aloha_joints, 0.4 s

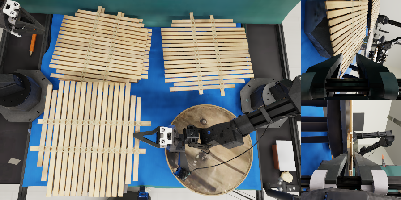R joints 28 17 32 36 -54 -111, -154 36 196, 1 100 -2, 1 2 100, 7. L joints 112 -5 50 -53 92 51, 201 376 169, -12 -91 -40, -5 -40 91, 25. Camera -184 28 791, 23 -5 -97, 2 -100 5
[1.955, -0.096, 0.869, -0.920, 1.604, 0.897, 0.40, 0.488, 0.301, 0.566, 0.620, -0.939, -1.945, 0.11]

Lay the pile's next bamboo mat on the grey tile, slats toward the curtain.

[1.955, -0.096, 0.869, -0.920, 1.604, 0.897, 0.39, 0.490, 0.254, 0.557, 0.628, -0.925, -1.976, 0.00]
